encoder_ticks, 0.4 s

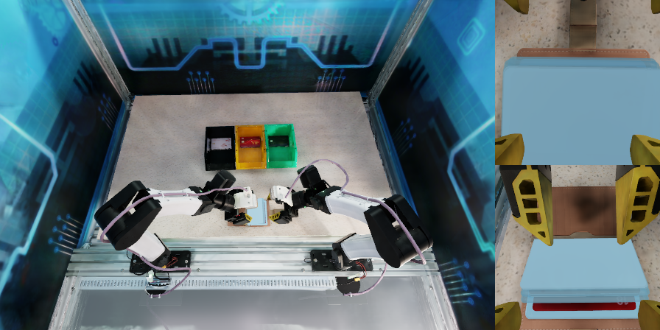R joints 27 77 24 -3 -49 -48, 171 -74 59, -3 84 -54, 100 3 -2, 65. L joints -47 90 33 5 28 32, 174 5 31, 2 -71 -70, -100 -3 -1, 59. Camera -166 0 942, 50 1 -86, 0 -100 -1
2361,2926,2316,2015,1486,1505,65,1516,3067,2418,2100,2368,2407,59

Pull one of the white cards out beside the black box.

2360,2947,2319,2017,1483,1507,66,1523,3069,2390,2064,2366,2410,60
